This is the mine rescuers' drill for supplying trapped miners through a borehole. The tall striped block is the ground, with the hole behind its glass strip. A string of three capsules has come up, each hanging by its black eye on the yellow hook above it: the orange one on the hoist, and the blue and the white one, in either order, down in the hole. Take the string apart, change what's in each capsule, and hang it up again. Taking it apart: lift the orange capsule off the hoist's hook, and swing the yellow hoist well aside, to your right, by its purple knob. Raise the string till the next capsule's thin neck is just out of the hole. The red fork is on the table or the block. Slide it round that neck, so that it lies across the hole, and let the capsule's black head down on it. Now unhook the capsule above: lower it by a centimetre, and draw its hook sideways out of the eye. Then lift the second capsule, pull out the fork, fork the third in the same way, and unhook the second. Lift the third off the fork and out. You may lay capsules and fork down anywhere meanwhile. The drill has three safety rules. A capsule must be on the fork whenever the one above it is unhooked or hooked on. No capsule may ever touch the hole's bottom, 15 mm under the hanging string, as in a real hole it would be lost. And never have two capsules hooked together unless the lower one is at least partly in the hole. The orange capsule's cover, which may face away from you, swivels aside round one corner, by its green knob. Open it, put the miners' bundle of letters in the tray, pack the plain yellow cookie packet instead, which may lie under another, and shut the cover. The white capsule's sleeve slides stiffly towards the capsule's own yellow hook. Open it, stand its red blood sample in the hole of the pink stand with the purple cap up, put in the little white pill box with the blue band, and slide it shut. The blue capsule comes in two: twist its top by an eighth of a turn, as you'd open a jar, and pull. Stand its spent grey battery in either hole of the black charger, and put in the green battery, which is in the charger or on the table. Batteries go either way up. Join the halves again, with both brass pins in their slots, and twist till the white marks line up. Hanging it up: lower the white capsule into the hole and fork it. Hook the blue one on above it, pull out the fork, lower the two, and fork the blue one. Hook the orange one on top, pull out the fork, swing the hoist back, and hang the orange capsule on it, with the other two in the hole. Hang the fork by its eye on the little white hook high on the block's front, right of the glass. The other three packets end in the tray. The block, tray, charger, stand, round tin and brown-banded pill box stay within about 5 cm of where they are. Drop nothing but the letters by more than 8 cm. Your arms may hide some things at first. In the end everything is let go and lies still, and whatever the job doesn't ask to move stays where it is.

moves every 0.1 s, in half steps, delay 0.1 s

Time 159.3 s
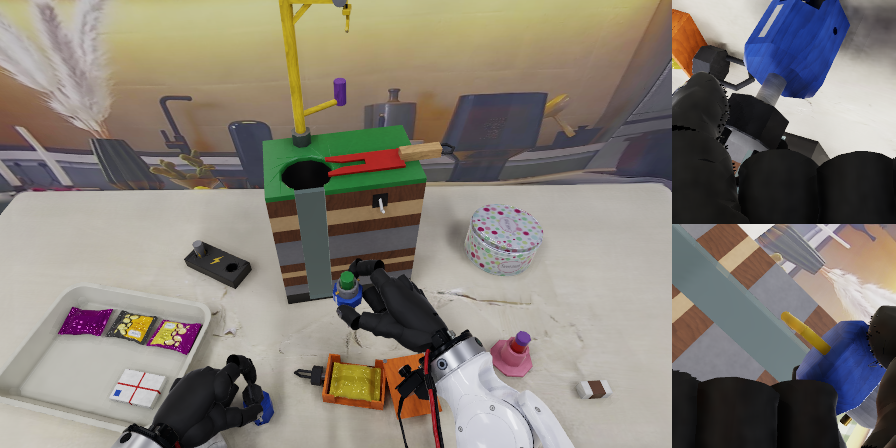C546 R499623333403512519481503402037e562611214 L464650309578557525469500595031e385581216

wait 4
L500500500500500500467
L500500500500500500467
L500500500500500500478
L500500500500500500478
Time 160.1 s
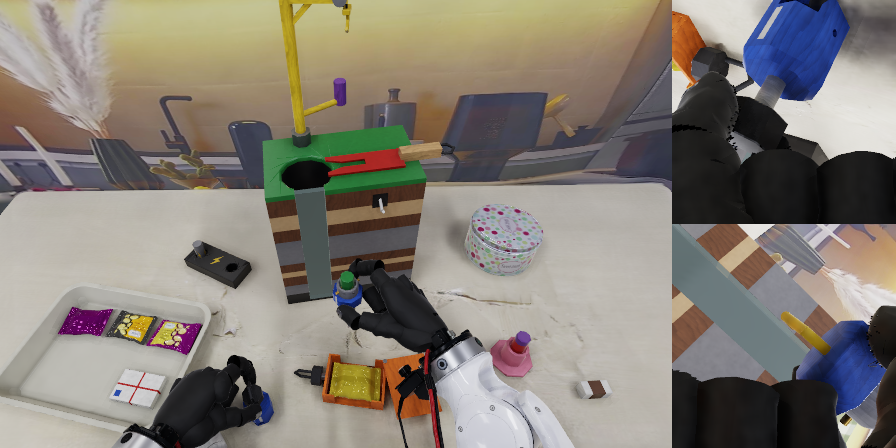C546 R499623333403512519481503402037e562611214 L464650309578557525469500595025e385582216

L500500500500500500478
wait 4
L500474500500502500490
L503448501
L516416518497516497490
L530398528492528494490
L533376546496536493490
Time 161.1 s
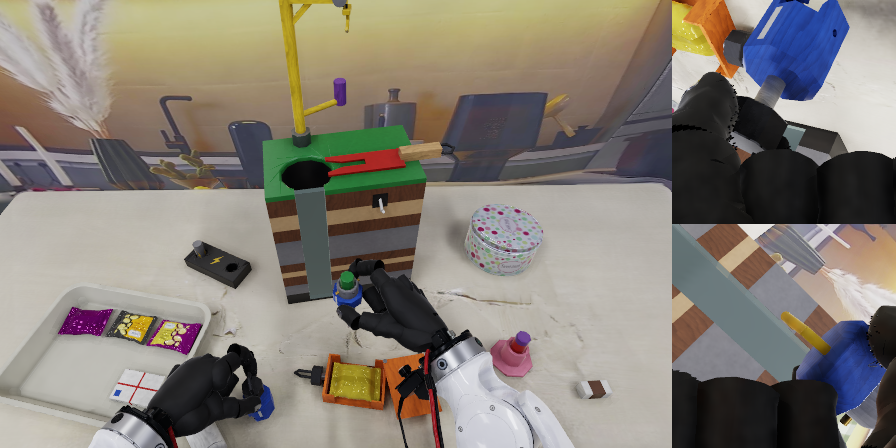C546 R499623333403512519481503402037e562611214 L466640310580557516477505597025e380576219

L538372547496538493490
L535370550498538494490
L537368549498540492490
L535370552496538493490
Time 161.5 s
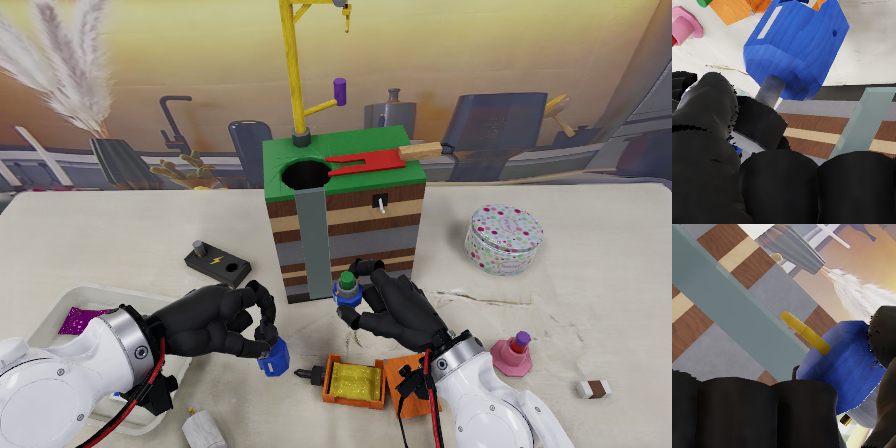C546 R499623333403512519481503402037e562611214 L474616317584553489505513599025e377571231

L534370554496536495490
L540372553498534494490
L546376553500534494490
L561402548509520495490
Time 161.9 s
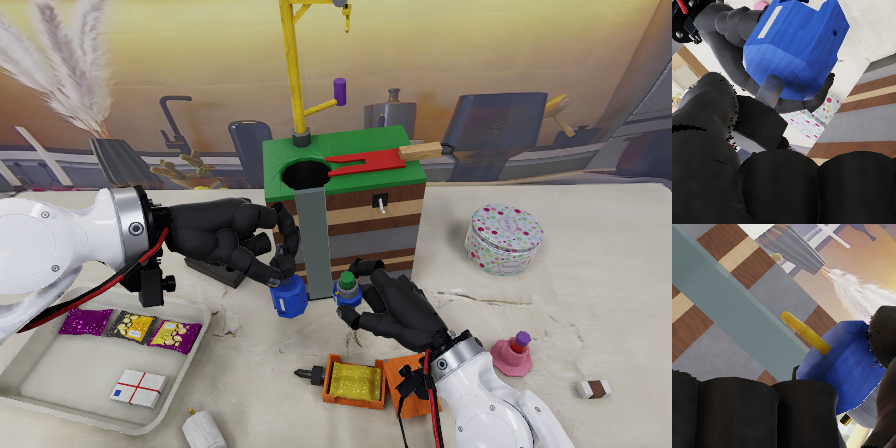C546 R499623333403512519481503402037e562611214 L481594325581549466529517594025e382578247

L573426544518506498490
L567496512524484503490
L553550496531466505490e510540459
L540570475520474504490e505540450
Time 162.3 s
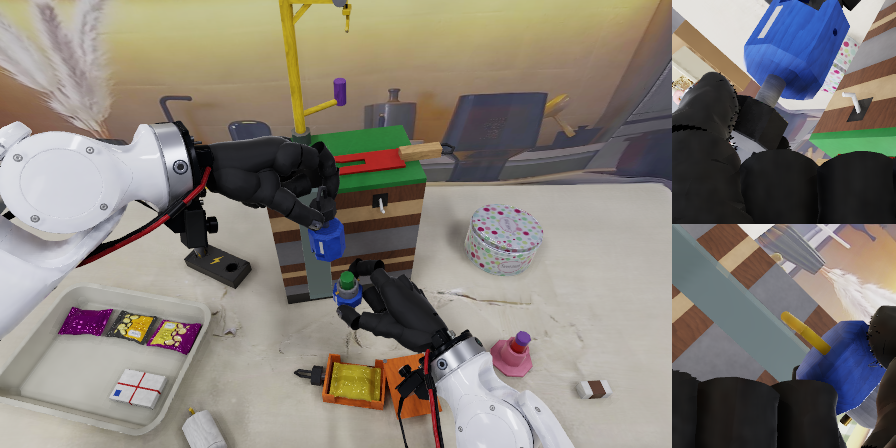C546 R499623333403512519481503402037e562611214 L494583335580554476527502596025e391583261

L530554474511486501490
L513542489504494501490
L508540493
L502524499
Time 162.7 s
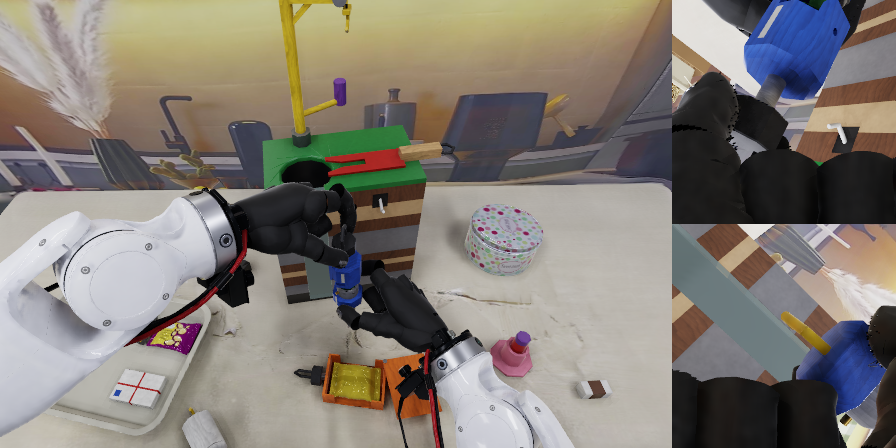C546 R499623333403512519481503402037e562611214 L499593332581557489517495598025e392588255

L499510498
hold
hold
L502502499498502501490
L504504501499504503490
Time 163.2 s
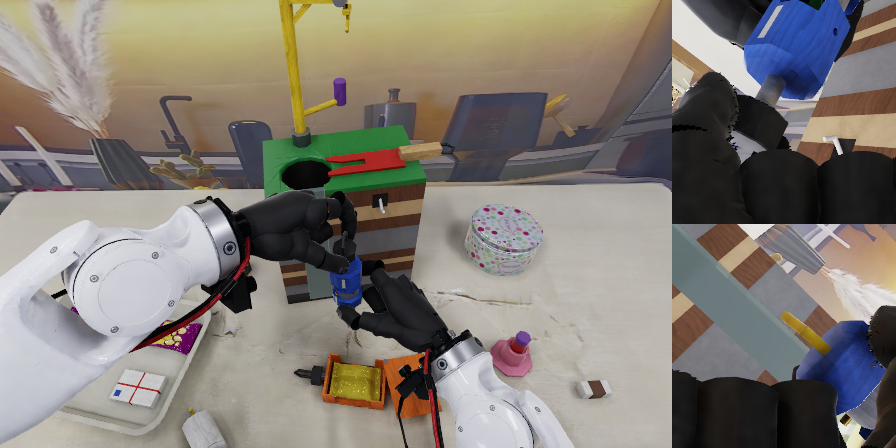C546 R499623333403512519481503402037e562611214 L499596331581557488518496598025e392588254

L505506503
L503508503499502503490
L503512501
L503512501
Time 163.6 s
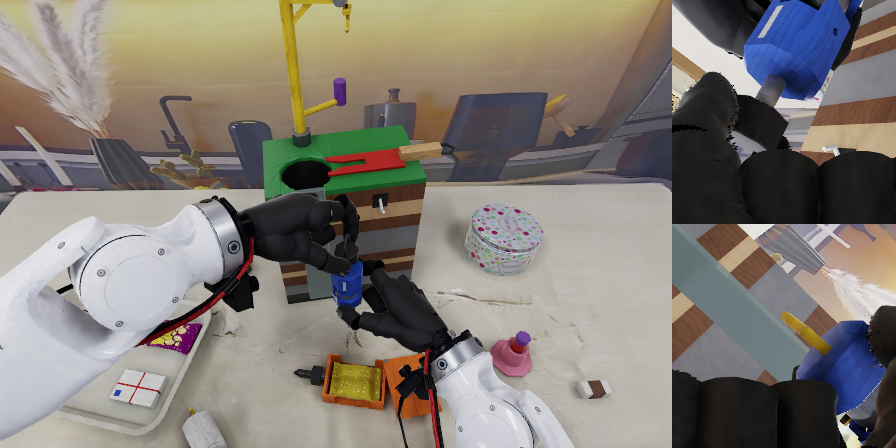C546 R499623333403512519481503402037e562611214 L500597332580558486519497598025e393588255

L502508499
L500504500
hold
hold
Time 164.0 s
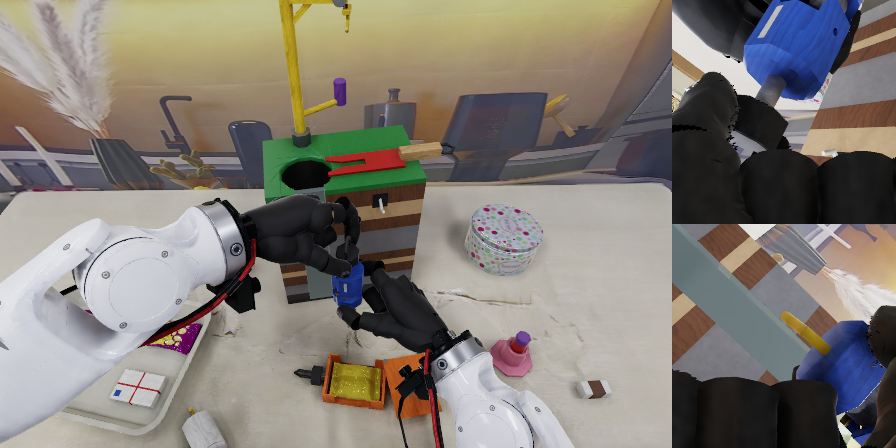C546 R499623333403512519481503402037e562611214 L500598332580558486520497598025e393589255

L500510500
L500518500
L500522500
L502518499
R500498500500490500490 L502510499500508500490
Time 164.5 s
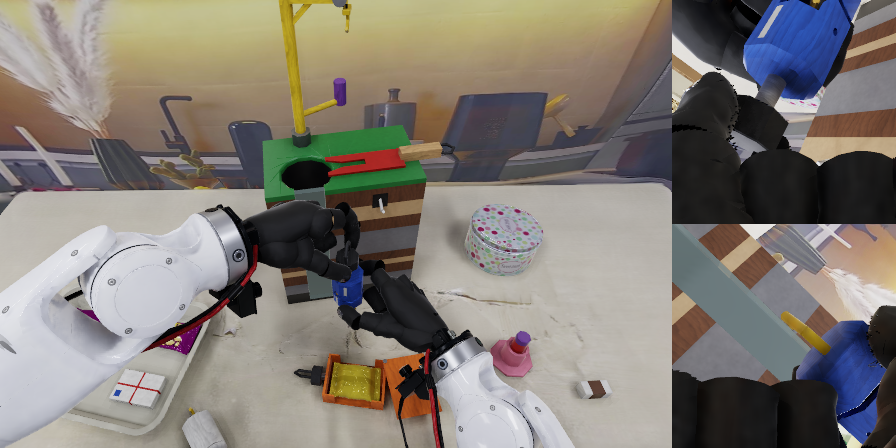C546 R499623333403512519481503402037e562611214 L500601332580559486520497598025e393589255

R500498500498480501490 L500506500498518501490
R500496500499476498490 L498502501499522503490
R501496502501476497490 L498502501501524502490
R501496504502476499490 L499502503501524502490
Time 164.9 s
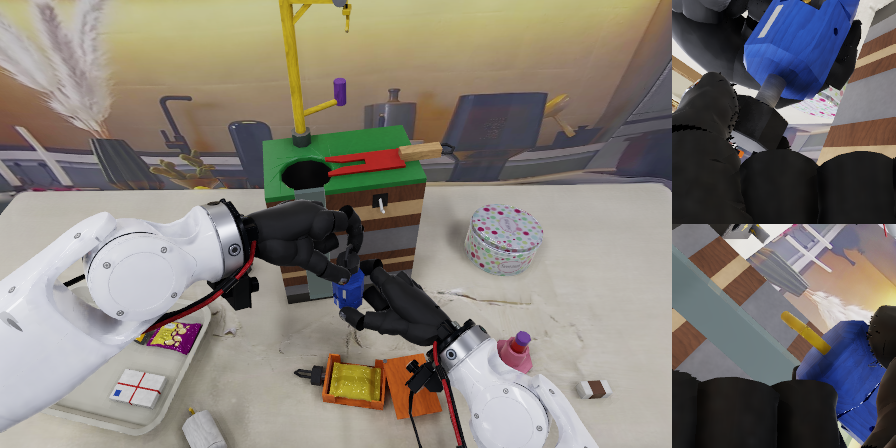C546 R499623332401512506494501400037e567611219 L500602332577559476532497595025e394588257

R501498504502476499490 L499504503499524503490
R501498502502476499490 L498504501499524503490
R501498502499476498490 L499504503501522502490
R501498504499478498490 L499504503501520502490
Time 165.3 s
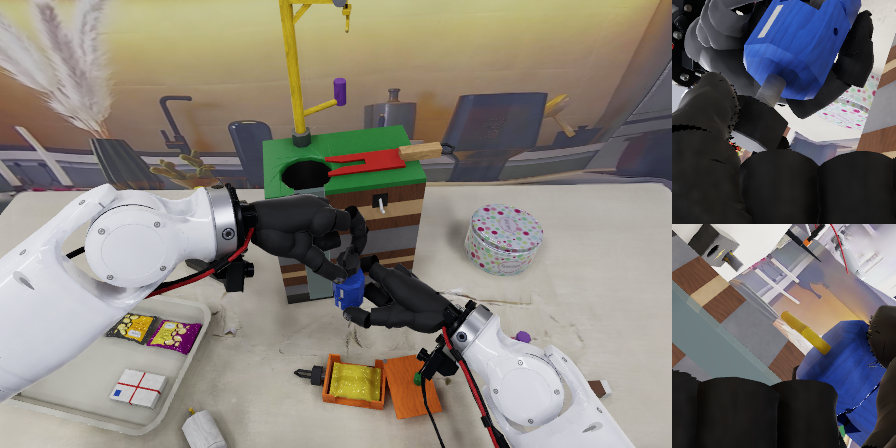C546 R499623332401512490510502401037e572611227 L500601331572559464547497588025e395587262

R501498504502480499490 L499504503499518503490
R501498502502490499490 L499504503499510503490
L499504503
L497504499
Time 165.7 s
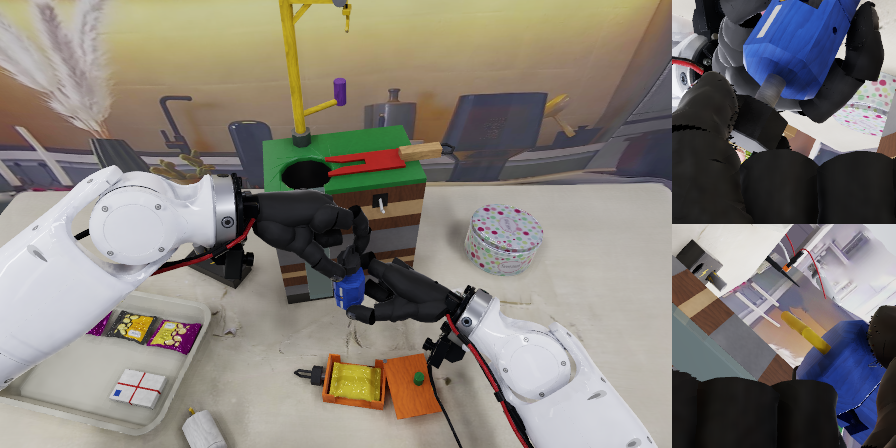C546 R499623332403513478523502403037e575611234 L501601332567560455557497582025e397586266

L497504499
L497504499
L497504499
L497504499
L497504499
L500504500
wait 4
R501498502500500500523
R501498502500500500523
R501498502500500500518
R500506500 L502490499
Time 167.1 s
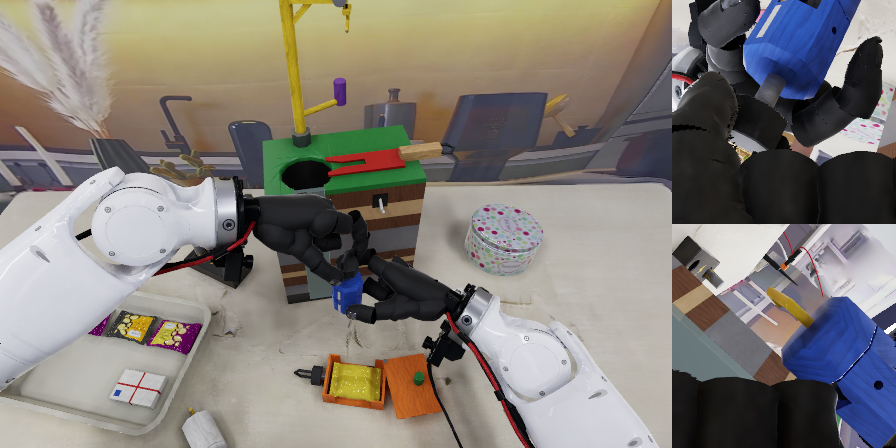C546 R499622332403513478523502403051e575611234 L500603332565561455558499582025e397586266

R502508499 L502490499
R502508499 L501494502
R502508499 L501494502
R529504506 L501494502
R556498512 L503492501
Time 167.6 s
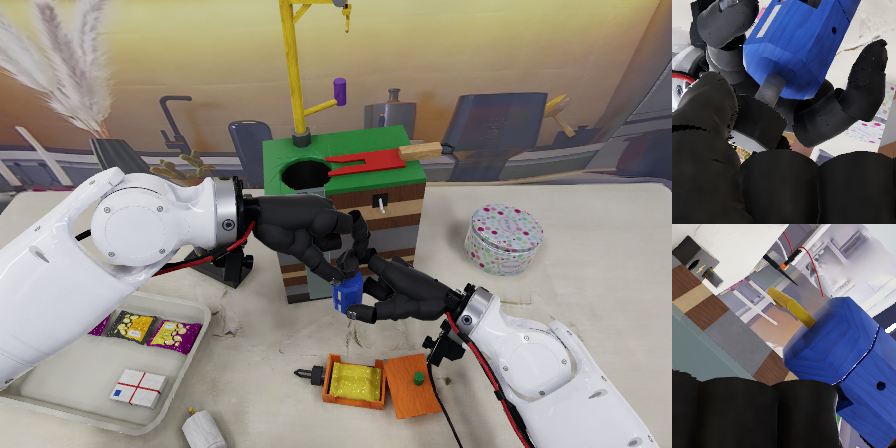C546 R500622332403513477523502403054e576610234 L500603331565561455558499582025e397586266

R566468517501502489500 L489510493509502510490
R561442512504502478500 L479530486519502521490
R548402506509502468500 L469550474527504533490
R537380499508502460500 L466562465532506540490
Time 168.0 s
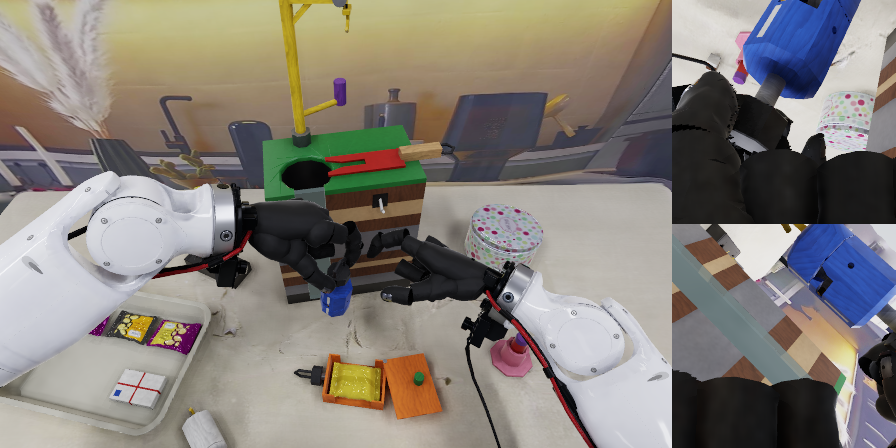C546 R513614335405523479522500402054e586606236 L496608330557572461558497581025e394584264

R533370511510502453500 L463564461535508544490
R536372527513502448500 L464564459535508544490
R538400568515502447500 L466566458535508544490
R540428599517502447500 L465568456532508542490
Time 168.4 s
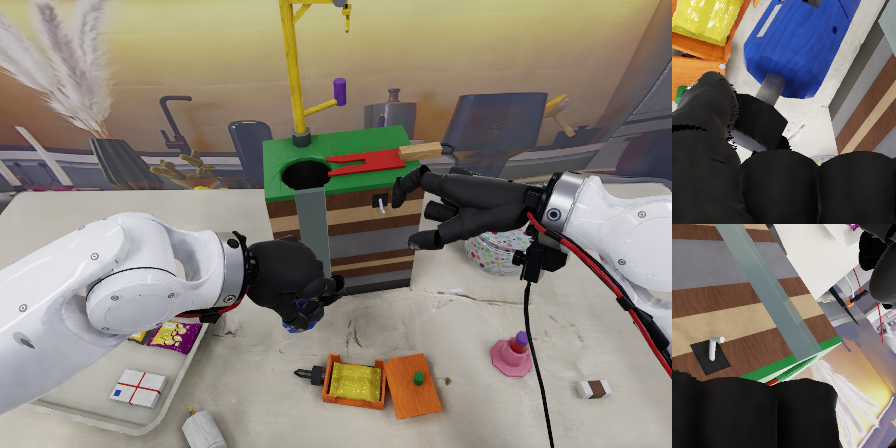C546 R520590340419556483520498402054e598596246 L487622325527595482562497578025e389582258

R535468619512504450500 L467568454530508543490
R532490628510504457500 L465570456531508545490
R526508624505504463500 L467570454530508543490
R525510618506504465500 L467574454530508543490
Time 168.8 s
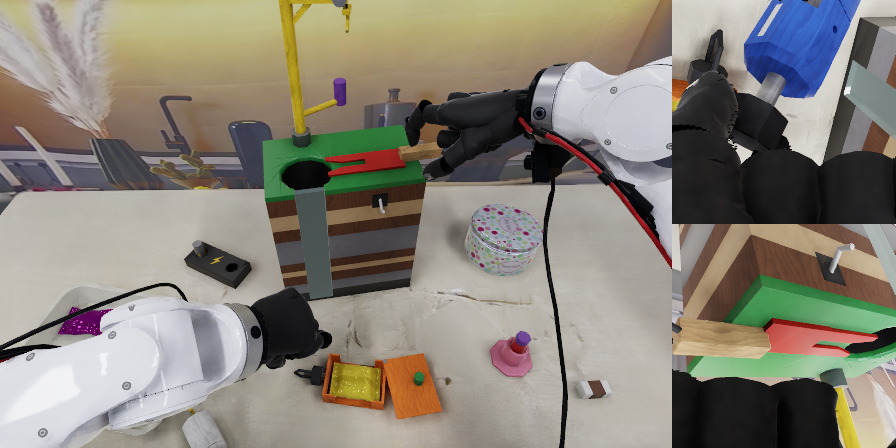C546 R527584360440579490518501402054e598586269 L479635319497600505566498575025e387582254

R518508589504502474500 L467574454530508543490e513530467
R511506562500502481500 L467576454528506542490e518536465
R507506529499502490500 L472568458521504533490
R500504508 L478560465517504526490
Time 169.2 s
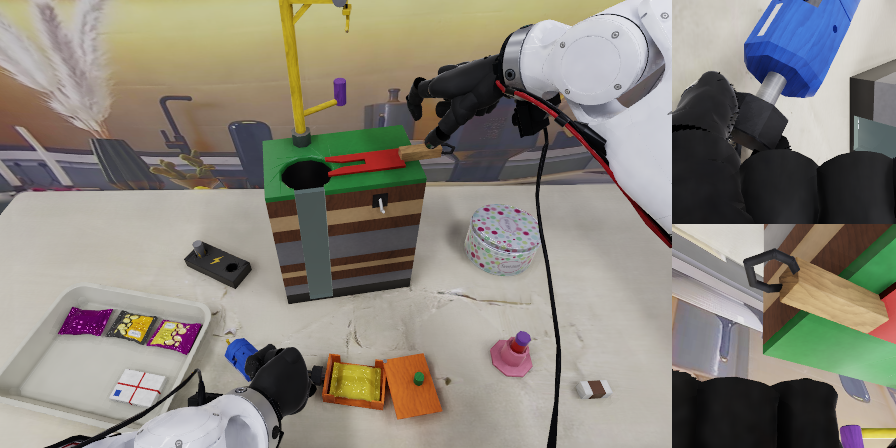C546 R531586380457590494516501401054e591578283 L470650312464588532569502572025e390588247

R500506500 L488546481509502516490
R500504500 L494540487502502508490
R500504500 L499530498
R500504500 L501532497
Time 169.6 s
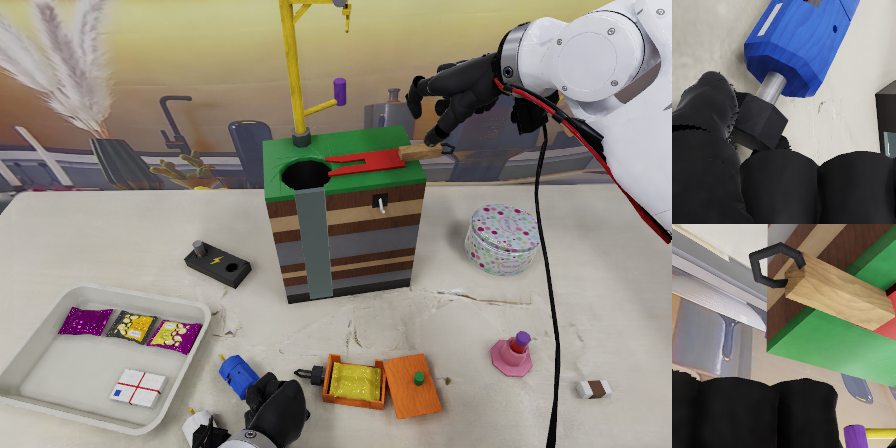C546 R531586380458590494515501401054e591578284 L467659309455581539570504571025e392591245

R500504500 L504518499
R500504500 L502504499
hold
hold
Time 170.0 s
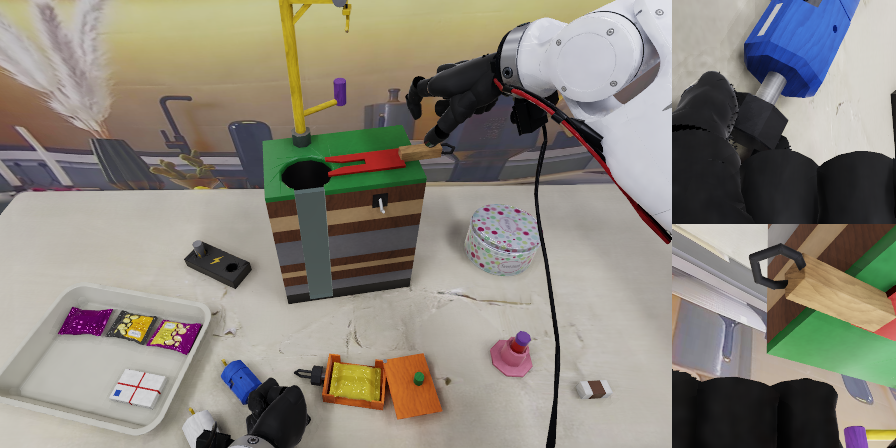C546 R531586380458590494515501401054e591578284 L467662309455581539570505571025e393592245

hold
hold
L502500499499500498518
L502500499499500498518
L500500500500500500515
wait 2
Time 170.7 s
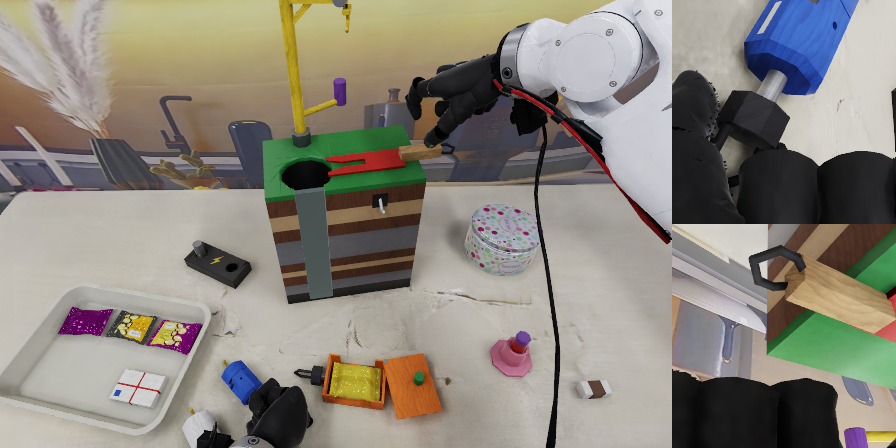C546 R531586380458591494515500401054e591578284 L467662308456581539570504571037e393592245

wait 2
L511478488
L524454478
L521456441
L508470412499504496500
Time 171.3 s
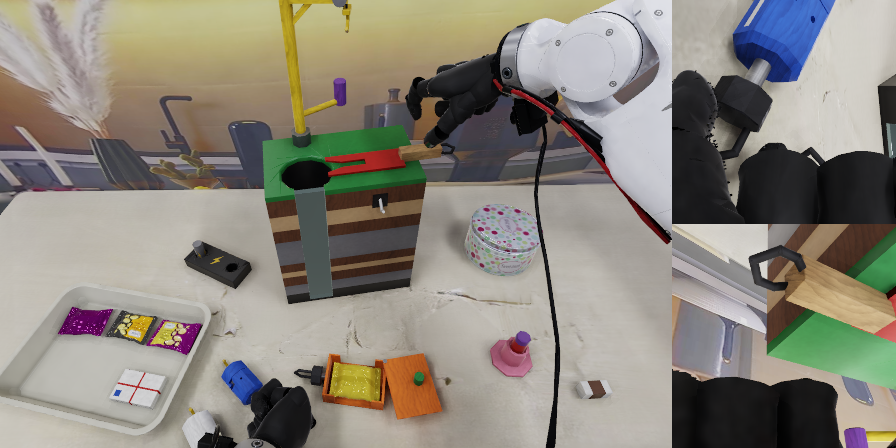C546 R531586380458591494515500401054e591578284 L469656305455580539570504571037e392592244

L492492381497508497500
L482498371499508496500
L462506392497512497500
L447504424498516494500e444424463
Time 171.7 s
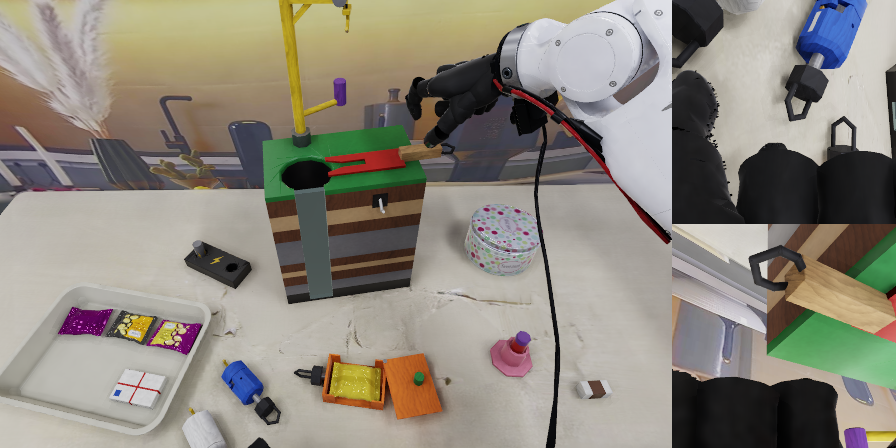C546 R531586380458591494515500401054e591578284 L467653284459581542574502568037e387586236

L453502483501512496500e457434482
L467502521499508498500
L484494530
L494496514
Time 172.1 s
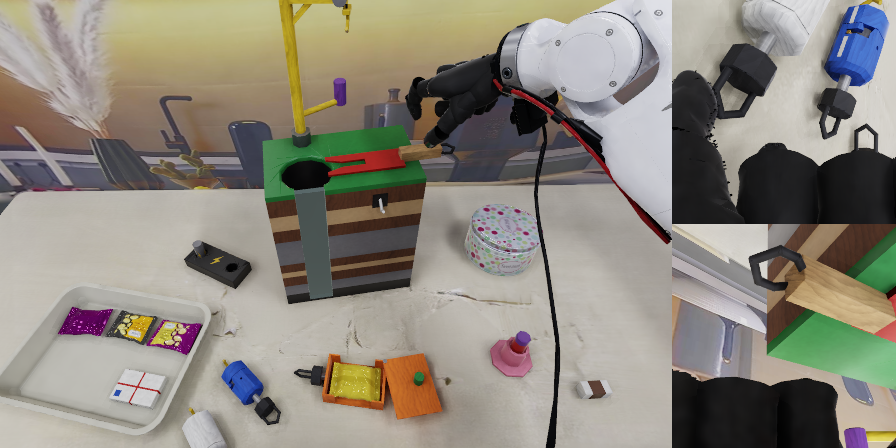C546 R531586380458591494515500401054e591578284 L458654280464582545579500562037e379575233

L501498504
hold
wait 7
R496514499500500500477 L496510508
R491526499500500500477 L490522514
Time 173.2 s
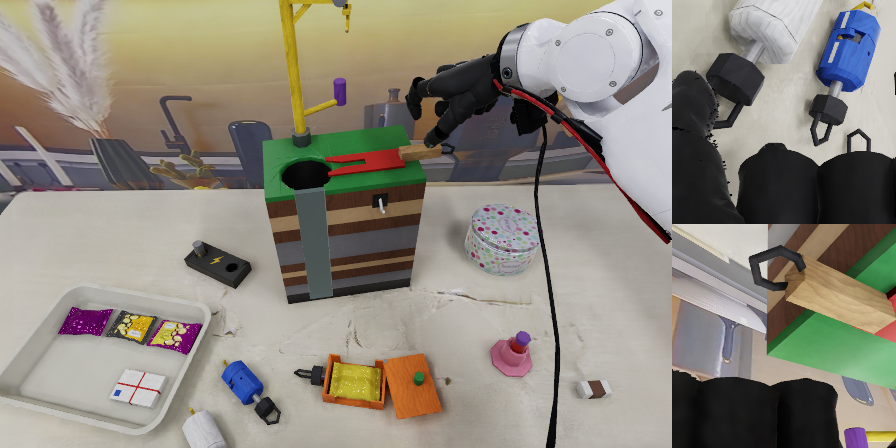C546 R531586380458591494515500401049e591578284 L458654281465582545579500561037e378574233

R486536496500498500492 L485528519
R484534495 L485528519
R484532495 L486526517500502500500
R484530497 L486524517
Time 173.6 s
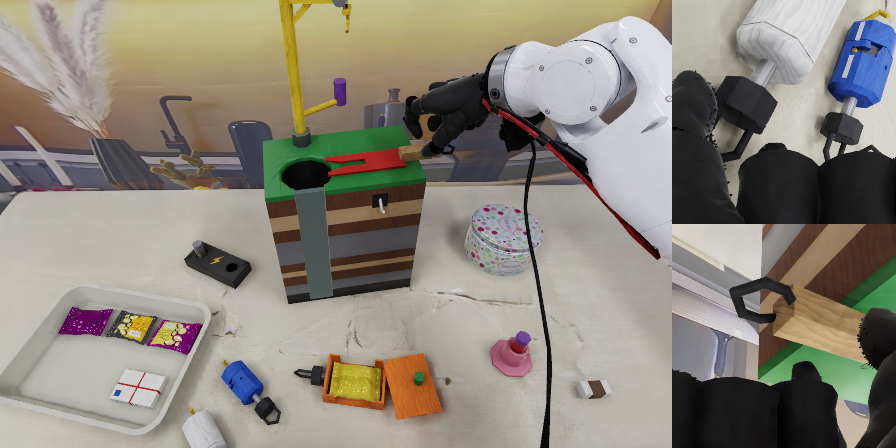C546 R529593380458591494516500401032e590580282 L456659285465582545579500561037e379575234

R491518499 L491514511
R497506499 L495504504
hold
hold
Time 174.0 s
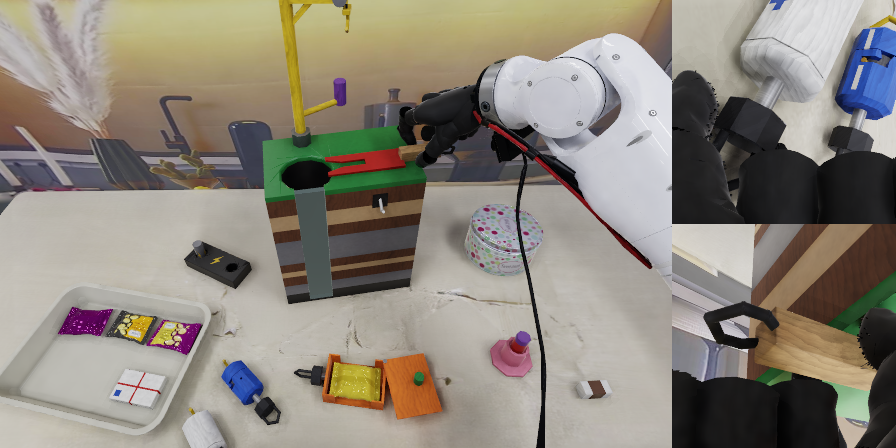C546 R527596379458591493516500401032e590582282 L454661286465582546579500561037e379575234

R500498500500500500468 L500502500501500502461
R500500500500500500468 L500502500501500502461
R500500500500500500489 L501502497500500500479
R500500500500500500489 L499500498500500500479
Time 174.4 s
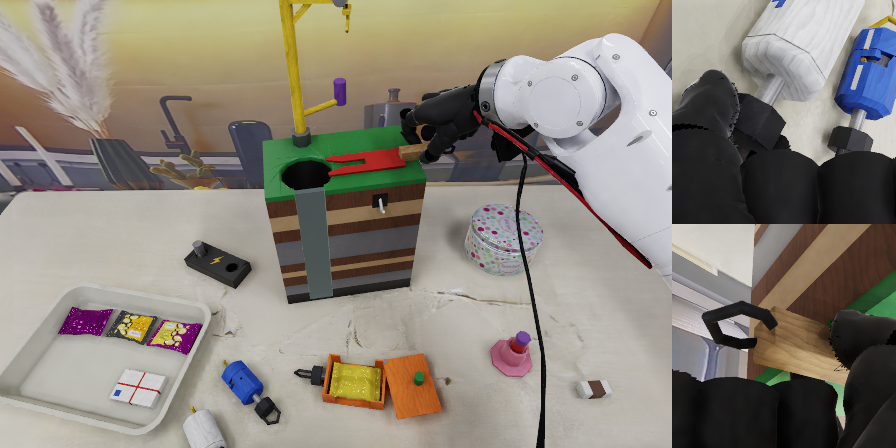C546 R527596380458591494516500401015e590582282 L454661286465582546579500561024e378574234

R500500500500500500489 L499500498500500500479
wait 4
R500498500 L500476500
R500494500 L501448502497500499490
R500496500 L503426529491500486490
R500496500 L503412556488500474490
L499396582489500466490
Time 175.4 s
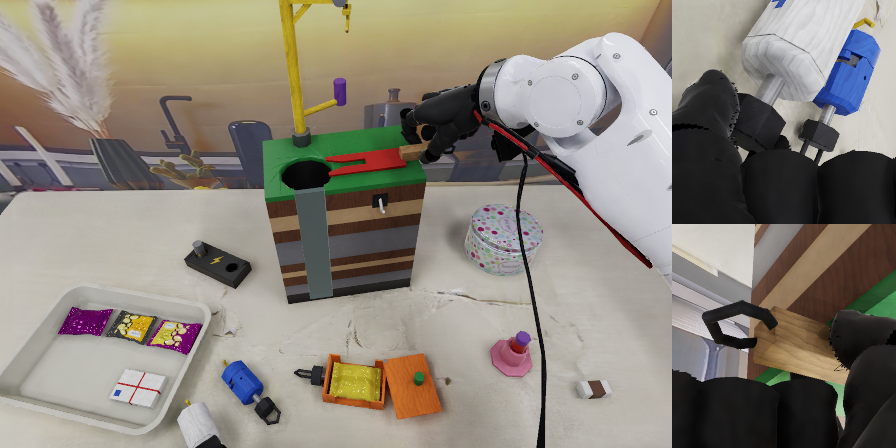C546 R527596379458591493516500401015e590582282 L454652288471587540579498561024e375565235

L501390590485500461490
L498384599485500461490
L498384599487502460490
L494386600488500462490
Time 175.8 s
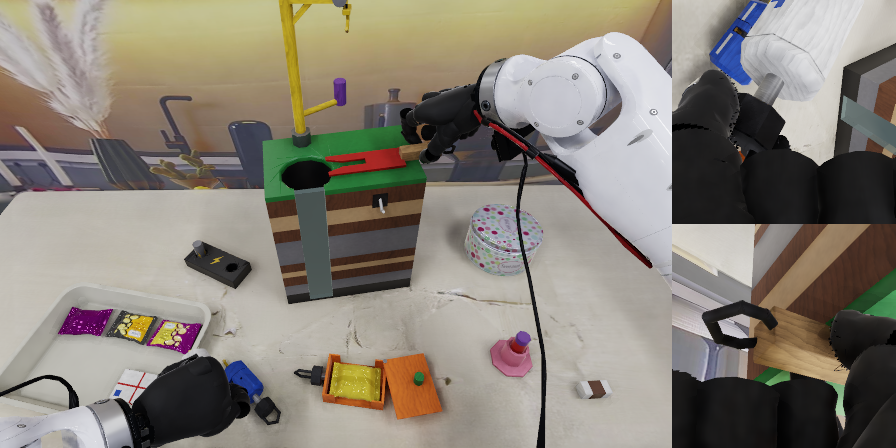C546 R527596379458591493516500401015e590582282 L455631304499597525576485563024e371547234

L491390599486498462490
L493390599486500462490
L491392599486498462490
L494392600484496461490
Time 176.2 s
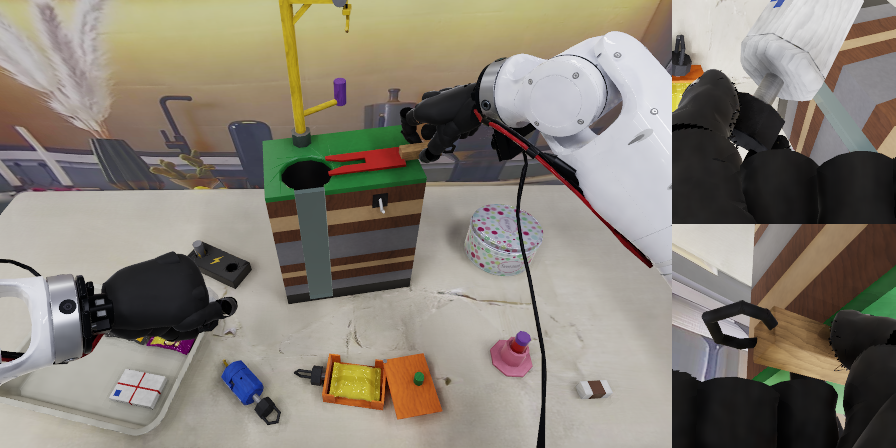C546 R527595379458591494516500401015e590582282 L455613319524596513571474566024e371543234

L495392598483496459490
L499394597481492460490
L503396597479490460490
L514398596479486460490e529558571
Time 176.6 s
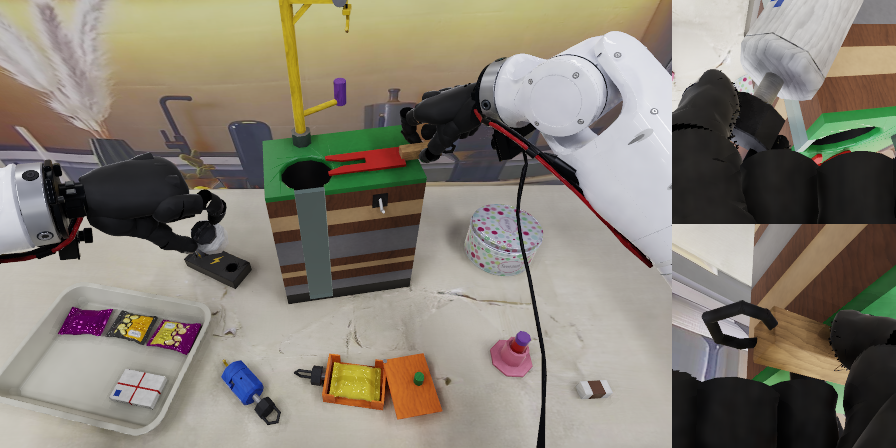C546 R527595379458591494516500401015e590582282 L456589340555584498557465574024e373552245

L518400597477480461490e533552571
L535410592472472463490
L547420590469466468490
L570446568470460478490
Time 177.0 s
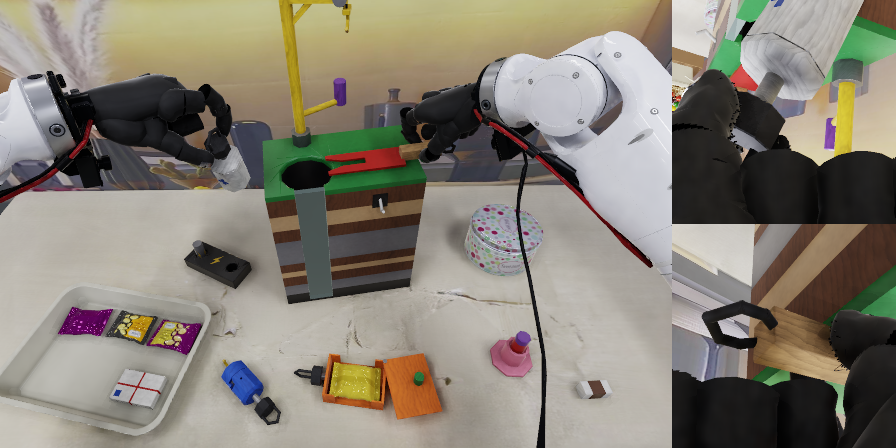C546 R527595379458591494516500401015e590582282 L461571359576564494533469589024e379562260

L581470552469454487490
L592486532468458493490
L592488526469460495490
L571490518478470496490
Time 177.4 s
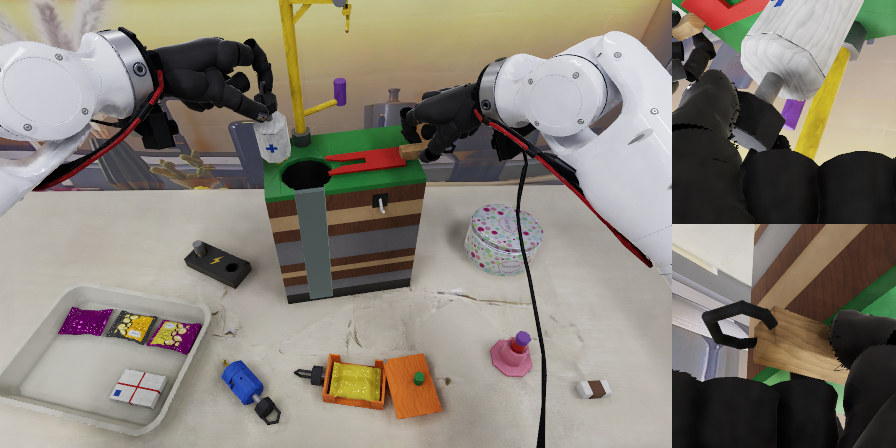C546 R527595379458591494516500401015e590582282 L477566371582557508497491600024e388565272

L552492511487480498490
L521496508494490500490
L511498501
hold
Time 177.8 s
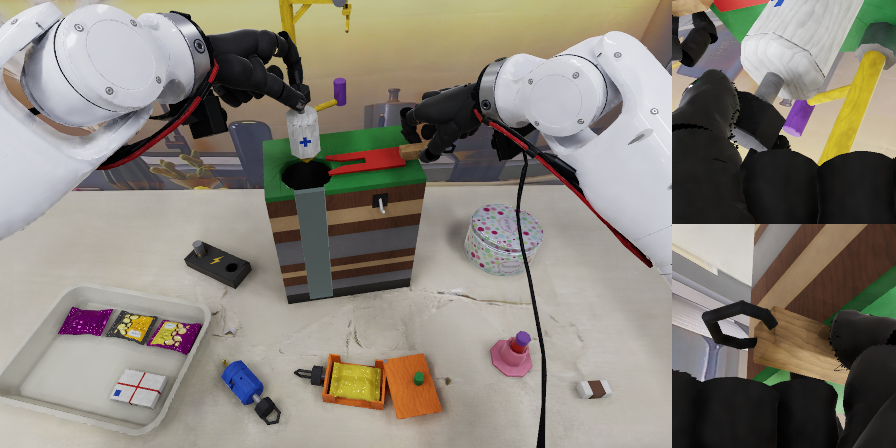C546 R527595379458591494516500401015e590582282 L485565373581557513484500599024e395565281

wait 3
L501524504496500501490
L502550506492500500490
L501572504492498500490
L500580500
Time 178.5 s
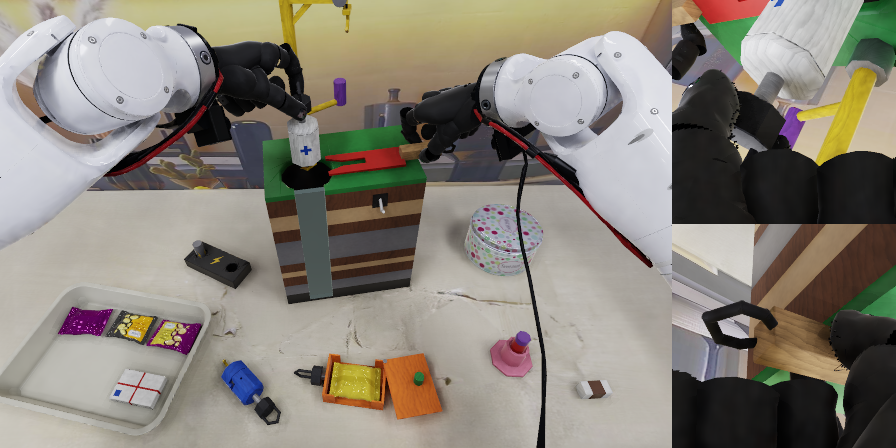C546 R527595379458591494516500401015e590582282 L485571374581558512484503599024e396567280

L501584497
L501586497
L499572498
L499558498
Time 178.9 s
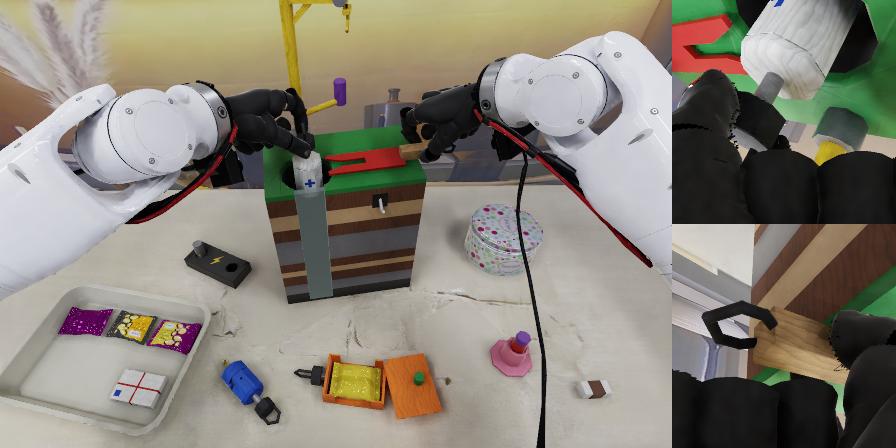C546 R527595379458591494516500401015e590582282 L485586374581558512483503599024e396572277

L499530498
L501514497
hold
hold
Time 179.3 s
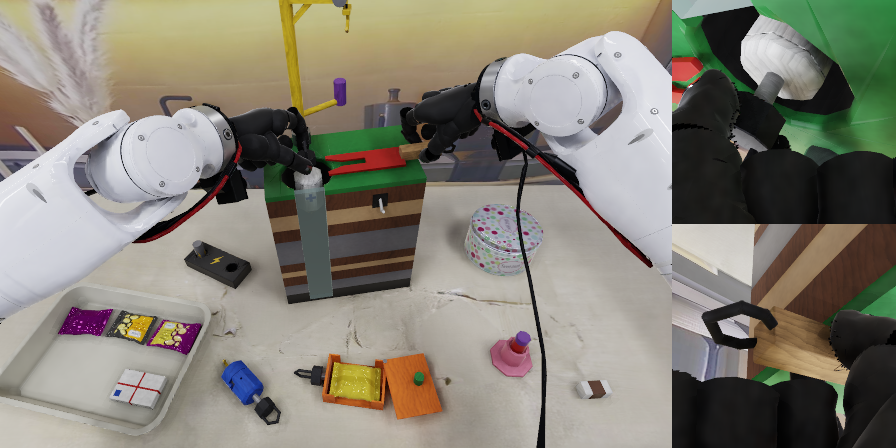C546 R527595379458591494516500401015e589582282 L485592374581558511483504599024e396574276

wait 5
R475500495496500501490
R449500491495500504490
R431502488
R431504488
R438502488
